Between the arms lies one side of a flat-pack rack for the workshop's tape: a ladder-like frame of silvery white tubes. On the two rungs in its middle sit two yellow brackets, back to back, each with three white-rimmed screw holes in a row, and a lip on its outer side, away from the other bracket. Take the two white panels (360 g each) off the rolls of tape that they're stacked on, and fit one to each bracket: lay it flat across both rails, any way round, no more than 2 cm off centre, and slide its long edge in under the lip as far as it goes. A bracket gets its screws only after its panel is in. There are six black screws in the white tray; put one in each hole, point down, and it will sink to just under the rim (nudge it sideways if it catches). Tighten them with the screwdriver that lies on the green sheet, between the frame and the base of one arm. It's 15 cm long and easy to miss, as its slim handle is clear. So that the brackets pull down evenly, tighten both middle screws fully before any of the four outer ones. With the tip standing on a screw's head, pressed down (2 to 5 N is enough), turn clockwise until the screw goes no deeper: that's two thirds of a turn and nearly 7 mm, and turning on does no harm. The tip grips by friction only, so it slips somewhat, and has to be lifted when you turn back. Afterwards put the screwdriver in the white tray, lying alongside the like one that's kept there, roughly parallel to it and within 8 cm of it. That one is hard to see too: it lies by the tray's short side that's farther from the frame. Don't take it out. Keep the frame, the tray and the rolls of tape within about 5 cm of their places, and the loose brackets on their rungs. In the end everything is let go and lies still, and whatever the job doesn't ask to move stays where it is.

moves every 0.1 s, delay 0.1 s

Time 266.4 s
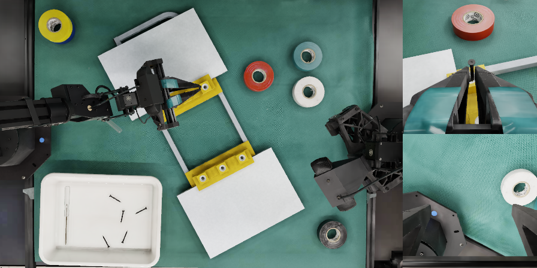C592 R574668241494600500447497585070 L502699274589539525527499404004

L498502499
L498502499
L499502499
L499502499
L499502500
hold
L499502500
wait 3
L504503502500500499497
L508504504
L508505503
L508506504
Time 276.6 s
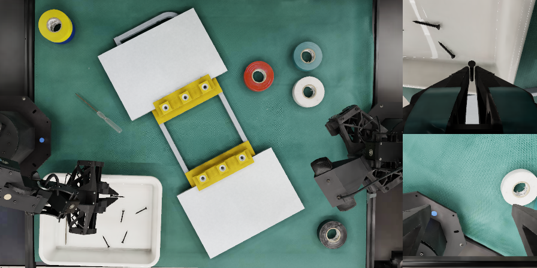C592 R574668241494600500447497585070 L457700211540589480498523597005

L545490513466447494497
L544491514464449495496
L544492516462449496497
L545491516459450495497
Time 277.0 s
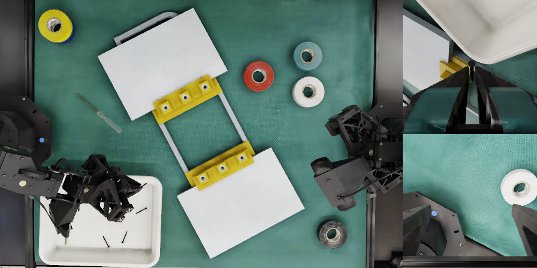C592 R574668241494600500447497585070 L472698218561577480438562549005

L548490516457451494497
L551487515454453492497
L552485516453456491497
L552485516453460490497
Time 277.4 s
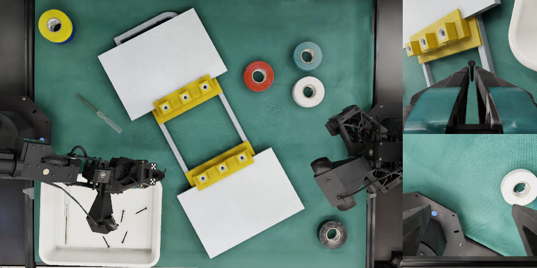C592 R574668241494600500447497585070 L484698225573566484432570476005

L552484516451461489497
L553483516449464487497
L553483517447465486497
L552488515454473486497
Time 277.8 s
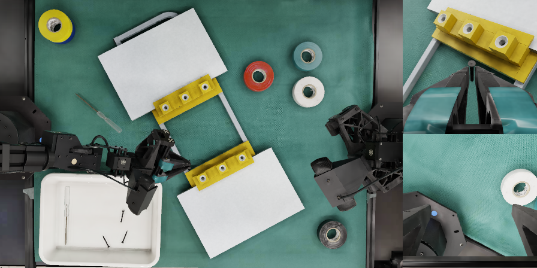C592 R574668241494600500447497585070 L501698232587549491474530408005

L551493512462479487497
L543499505479489490497
L534502499492496493497
L522498496498500495497
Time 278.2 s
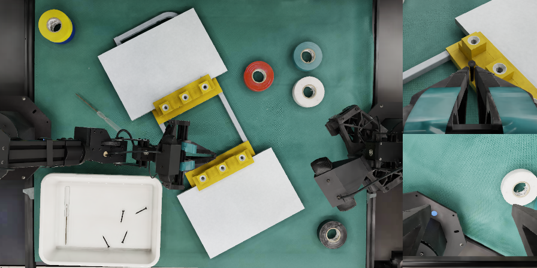C592 R574668241494600500447497585070 L513702235592539494494500400004

L514492496499500495497
L510488496499500495497
L509487496499501495497
L508487495500501496497
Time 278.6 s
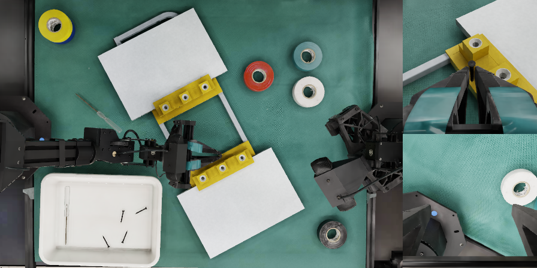C592 R574668241494600500447497585070 L515703235592539495495499400004

L509486496500501496497
L506489496500501497497
L504493497
L502494498
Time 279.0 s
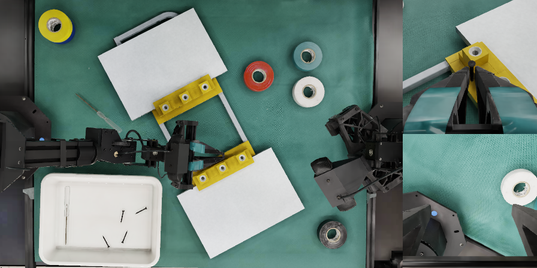C592 R574668241494600500447497585070 L517701235593537495495499400004

L502495498
L501496499
L500497499
L500497500
hold
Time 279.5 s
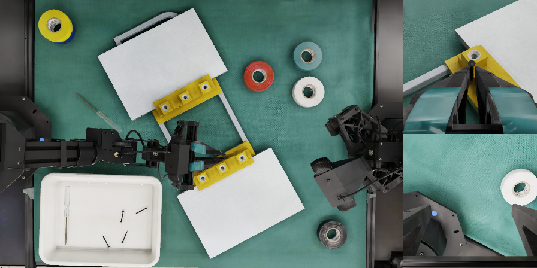C592 R574668241494600500447497585070 L517700234593536494494499400004

hold
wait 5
L507501499
L514500498
L526502497499500500497
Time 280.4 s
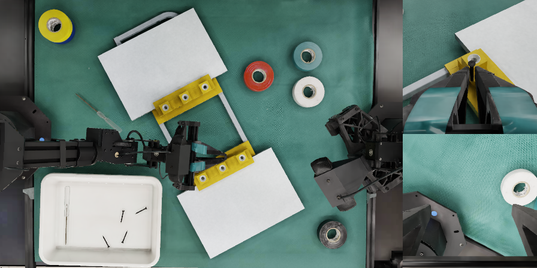C592 R574668241494600500447497585070 L519699234593535494494499400004

L533508496
L525510497
L513513498
L504517498
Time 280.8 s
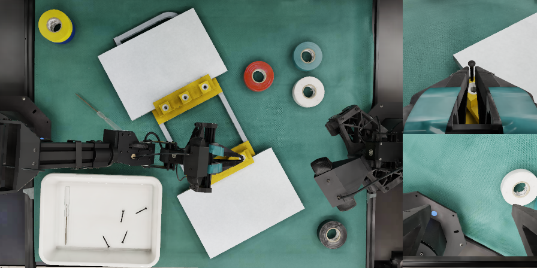C592 R574668241494600500447497585070 L528698233594534494494499400004

L502520499
L501519498
L501516499
L500512500
